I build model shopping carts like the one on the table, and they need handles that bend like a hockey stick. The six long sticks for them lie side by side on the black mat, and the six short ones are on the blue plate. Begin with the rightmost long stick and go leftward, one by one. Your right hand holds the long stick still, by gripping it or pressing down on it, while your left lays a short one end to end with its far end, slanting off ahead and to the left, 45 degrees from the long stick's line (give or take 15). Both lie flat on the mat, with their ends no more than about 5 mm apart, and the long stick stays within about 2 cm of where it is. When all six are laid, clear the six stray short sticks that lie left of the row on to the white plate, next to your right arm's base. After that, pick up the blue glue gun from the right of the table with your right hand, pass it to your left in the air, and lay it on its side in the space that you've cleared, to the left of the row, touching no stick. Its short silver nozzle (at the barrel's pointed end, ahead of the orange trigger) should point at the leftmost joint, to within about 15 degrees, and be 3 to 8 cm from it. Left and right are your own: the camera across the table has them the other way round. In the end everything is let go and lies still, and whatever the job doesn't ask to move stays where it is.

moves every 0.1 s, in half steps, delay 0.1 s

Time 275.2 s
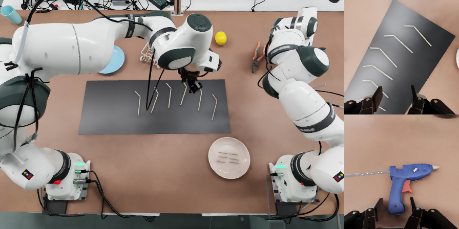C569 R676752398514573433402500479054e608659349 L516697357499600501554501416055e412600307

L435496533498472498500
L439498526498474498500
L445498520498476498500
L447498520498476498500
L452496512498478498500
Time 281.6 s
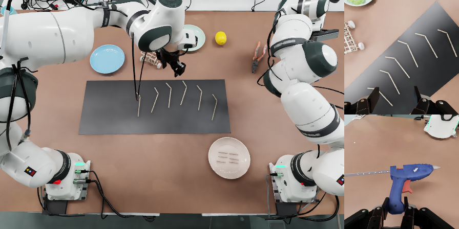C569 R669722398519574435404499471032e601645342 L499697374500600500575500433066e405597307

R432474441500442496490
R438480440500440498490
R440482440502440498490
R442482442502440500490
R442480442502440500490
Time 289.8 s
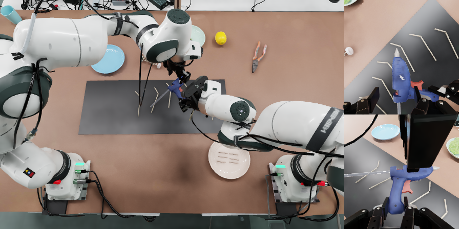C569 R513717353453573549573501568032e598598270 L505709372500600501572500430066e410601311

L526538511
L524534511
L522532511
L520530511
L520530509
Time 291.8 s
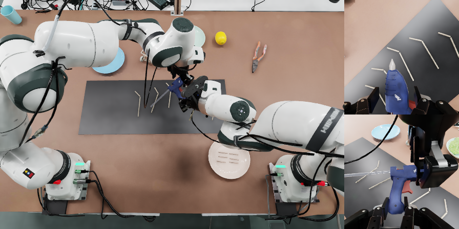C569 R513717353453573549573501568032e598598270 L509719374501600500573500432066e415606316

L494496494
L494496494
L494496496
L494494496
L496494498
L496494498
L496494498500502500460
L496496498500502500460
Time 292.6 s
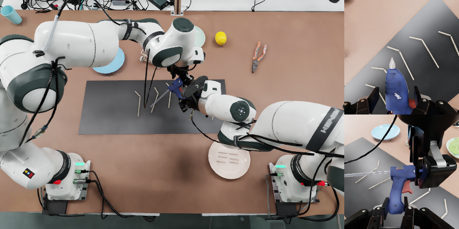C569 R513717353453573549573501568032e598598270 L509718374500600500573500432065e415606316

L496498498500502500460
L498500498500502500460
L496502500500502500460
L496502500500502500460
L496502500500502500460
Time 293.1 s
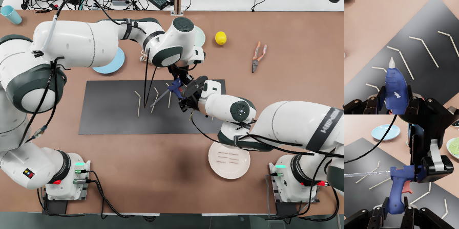C569 R512717353453573549573501568032e598598270 L509718374500600500573500432043e414606316

L496502500
L496502500
L496502500
L496502500
R500502500500500498528 L496502500
R500502500500500498528 L496502500
R500502500500500498528 L496502500
R502502500500500498519
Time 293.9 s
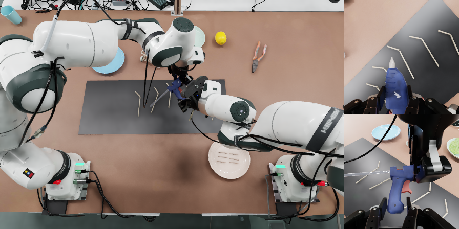C569 R512717353453573549573501568048e598598270 L508718374499600500573501431043e414606316

R502502502500500498506 L506496502
L510492502
L510494502
L510496502
L508498500
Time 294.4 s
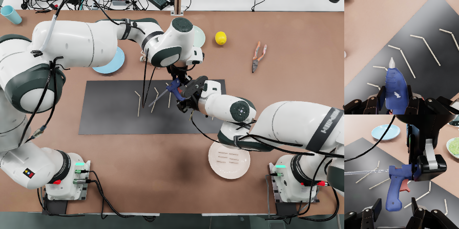C569 R512717353453573549573501568061e598598270 L508718374499600500572501431043e414605315

L508502498
L506502498
L506502498
R510478488 L504502498
R523458473 L504502500
R538442458 L504502500
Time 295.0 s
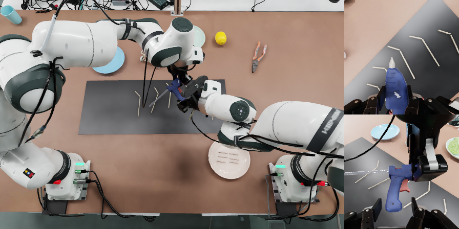C569 R513716354454573550574500568061e600597268 L508718374500600501572500431043e414605315

R554440444
R572452439494496500500 L478506497500502500490
R588468444490496500500 L452510492500506500490
R600484458490498498500 L424514489500512500490
R611496470492498498500e610470502 L399514484500516500490
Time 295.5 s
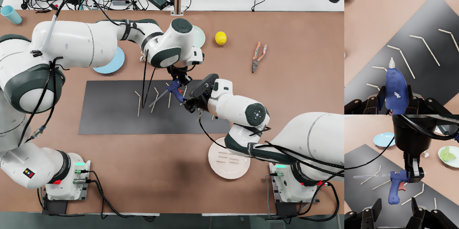C569 R520702348453571552574499568061e615591259 L507719374500600501572500430043e413605315

R613504480492498498500 L385508483500520500490
R615506483494498496500 L381502477498520500490
R614506488 L385500473498522498490
R612500490 L387502470498520498490
R612490490 L389504468498520498490
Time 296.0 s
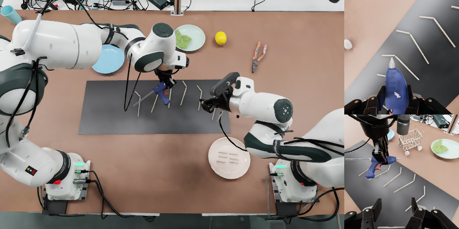C569 R538700347452573548573503568061e633587260 L490723373499600501564501424043e406599311

R610480492502500492500 L391504468498520498490
R589482484506498496500 L419500473500516498490
R589478482508498498500 L421498475500516498490
R593478480508496502500e586522449 L419498477500518498490
R579490479508496500500e567518461 L407502476500520498490
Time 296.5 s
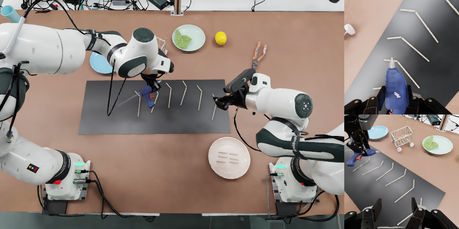C569 R551697348454574548574503567061e647587258 L474725370499600501557501418043e399593304

R571500479506496498500e553514468 L397504476500520496490
R557502480504496498500e541514470 L391502476500520496490
R539500482504496498500 L391502476500520498490
R522494487 L391500476502518498490
R512492492 L393500476502518498490
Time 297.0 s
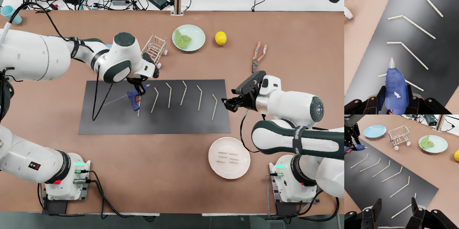C569 R559698346454574549574502567061e652588256 L458728367499600499548500412043e393590298

R510494494 L393500478502520498490
R512494496 L393500478502520498490
R514494497 L395508480502520498490
R512492498 L399516480502520498490
R512494500 L413536481502516498490
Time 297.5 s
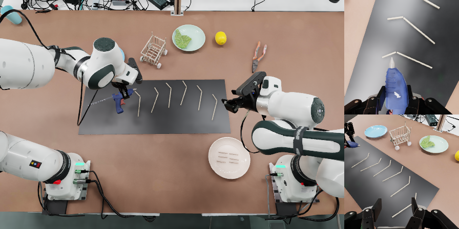C569 R559697345453574549573501568061e653589255 L441731364499600499538500407043e389588291

R512498502e504502496 L425552485502512498490
R512502502e500500502 L449540488502508498490
R506504502 L468546493
L482552499
L488558504
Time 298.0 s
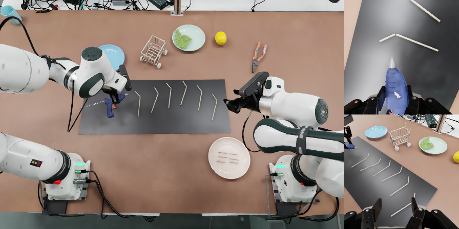C569 R561697345453573550573501568061e654590252 L430738361500600501534501406043e388587291

L490552506
L490548506
Re491494518 L492542506
R496502502e491494518 L494536508
R494500502e491494520 L494532508
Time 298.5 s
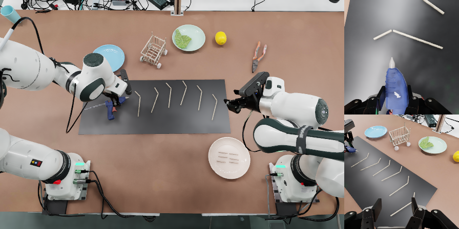C569 R561697345453573550573500568061e654590252 L430745360500600501531501405043e389589298

R492498502e491492520 L494530508
R494500502e491492522 L494530510
R496502502e491492524 L496528510
Re491492526 L496526510
R498504502e491492526 L498520510
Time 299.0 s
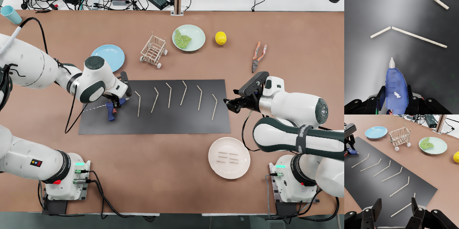C569 R561696345453573550573501568061e654590252 L429749360500600501531501405043e390591302

R500504502e491492526 L500516510
R500506502e491492526 L500512510
R500506502e491492526 L500508510
R500504500e493492526 L498508510
Re493492524 L498508510
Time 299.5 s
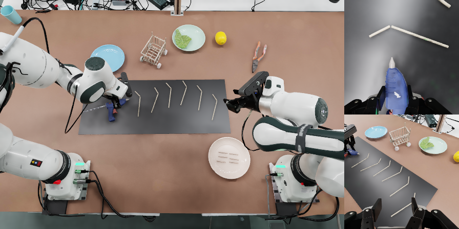C569 R561697345453573549573501568061e654590252 L429750360500600501531501405043e390591304

Re497494522 L500508508
Re497494520 L500508506
Re497494520 L502506502
Re497494520
Re497494520
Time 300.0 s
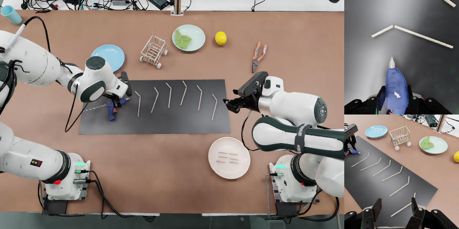C569 R561697345453573549573501568061e653589252 L429751362500600501532501405043e390592305

Re499494520
Re499494522
Re499494522
R504502498e499494522
R504502500e499494522
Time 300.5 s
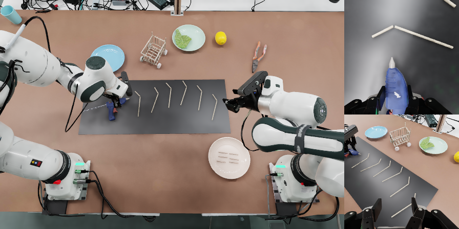C569 R560696346453573549573501568061e653589252 L429751362500600501532501405043e390592305

R506502500e509498514 L500508498
R506502500e509498514 L500514498
R506502500e509498514 L500512498498500500523
R506498502e509498514 L500512498498500498523
R502494502e509498514 L500512498498500498523
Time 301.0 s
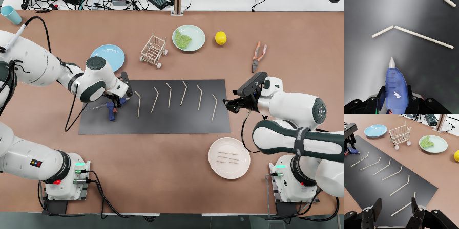C569 R561698345454574549573501568061e653589252 L429751362499600501532501405046e391592306

R500492500e509498514 L500512498498500498517
R498492500e508498512 L500506500498500500506
R498494498e508498512
R498494496e508498512 L498496504
R498496496e508498512 L496496502
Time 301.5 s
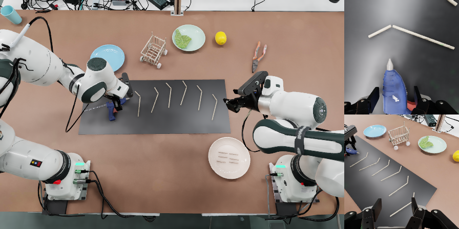C569 R561697346454574549573500568061e653589253 L430753361500600500532500405066e391593308

R498498496e506498510 L496496498
R500498496e506498510 L496498498
L496498498
Re504498508 L496498498
Re504498508 L496474498
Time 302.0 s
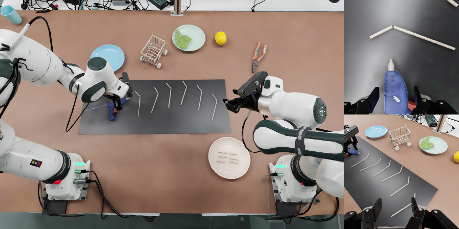C569 R560697346453573549573500568061e654589253 L430753362500600500532500405066e391593307

Re504498508 L496452498
Re504498508 L498426498
Re504498508 L498406498
Re504498508 L496394496
Re502498508 L496392492
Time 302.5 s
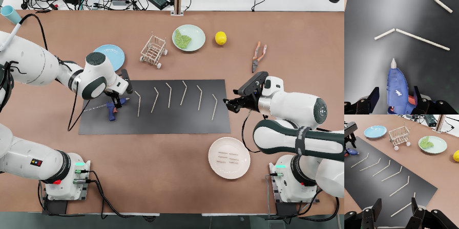C569 R561697346454573549574501568061e654589253 L430746362500600498532499405066e389591302

Re502498508 L494394490
Re502498510 L494398490
Re500498510 L496404488
Re500498510 L498406488
Re500498510 L502432488
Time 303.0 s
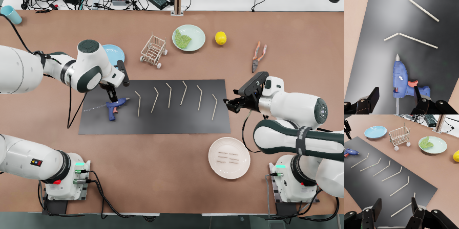C569 R561697345453573550573501568061e654589253 L429730363499600499533500405066e386586286

Re500498510 L506454490
Re500498510 L508476488
Re500498510 L508488488
Re500498510 L508492488
Re500498510 L508492488
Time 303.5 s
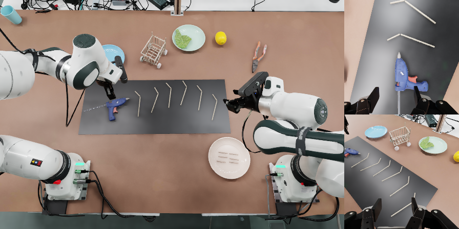C569 R561697345453573549573501568061e654589253 L428724363499600500532501405066e384586279

Re500498510 L506492490
Re500498510 L504492492
Re500498510 L500492494
Re500498510 L498496496
Re500498510 L496498496
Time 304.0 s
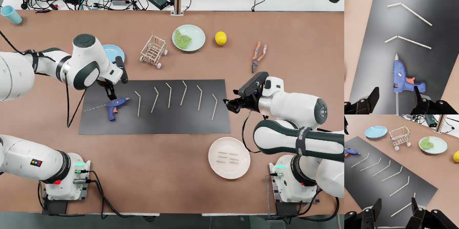C569 R561697345453573549573501568061e654589253 L430723362500600500531500405066e384586278

Re500498510 L496502498
Re500498510 L498502498
Re500498510
Re500498510
Re500498510
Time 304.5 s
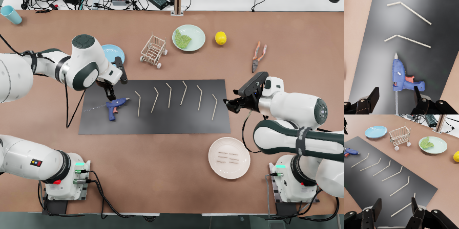C569 R561697345453573549573501568061e654589253 L429723361499600500531500405066e384586277

Re500498510
Re500498510
Re500498510
Re500498510
Re500498510
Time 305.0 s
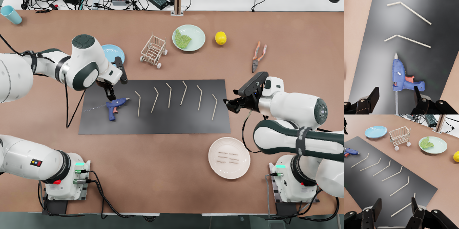C569 R561697345453573550573501568061e654589253 L429723361499600500531500405066e384586277

Re500498510
Re500498510
Re500498510
Re500498512
Re500498512
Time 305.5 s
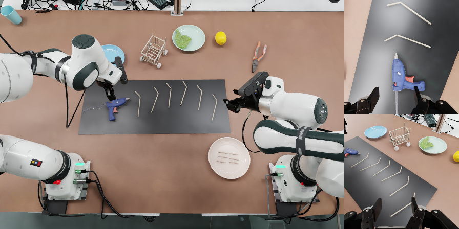C569 R561697345453573550573501568061e654589253 L429723361499600500531500405066e384586277

Re500498512
done
